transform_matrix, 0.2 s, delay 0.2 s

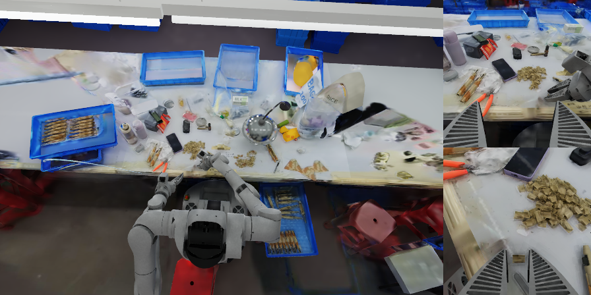R 533 120 18, 26 43 -87, 85 -52 0, 35. L 366 261 229, 76 -2 -64, 0 -100 3, 118. Camera -146 -40 1609, 46 1 -89, 5 -100 2
right matrix: 0.452 0.853 0.260 0.533 0.740 -0.522 0.425 0.120 0.498 0.000 -0.867 0.018; gripper: 0.035
left matrix: 0.644 0.000 0.765 0.366 0.022 -1.000 -0.019 0.261 0.765 0.029 -0.644 0.229; gripper: 0.118

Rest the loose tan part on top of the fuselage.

right matrix: 0.452 0.852 0.263 0.533 0.735 -0.523 0.431 0.120 0.505 -0.002 -0.863 0.018; gripper: 0.036
